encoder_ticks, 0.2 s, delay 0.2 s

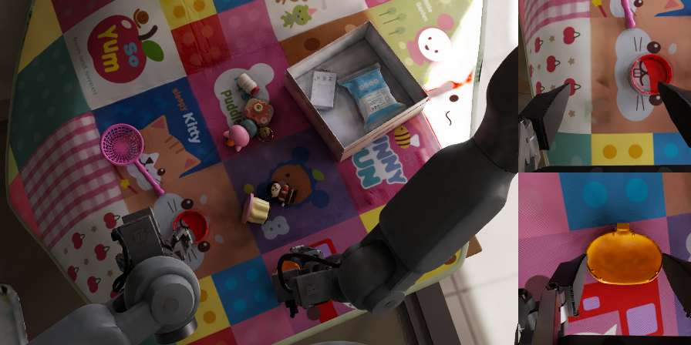R joints 24 60 -114 122 74 -26 35, 278 -55 29, 27 27 -93, 96 -15 23, 63. L joints 3 -39 58 -125 -118 12 -78, 408 144 140, 46 1 -89, 0 -100 -1, 76. Camera 131 66 1280, 27 -11 -96, -38 -93 0
2317,2730,748,3434,2886,1747,2441,63,2086,1599,2708,625,703,2180,1156,76

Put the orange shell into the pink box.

2344,2725,738,3445,2898,1757,2424,47,2086,1599,2708,625,703,2180,1156,77
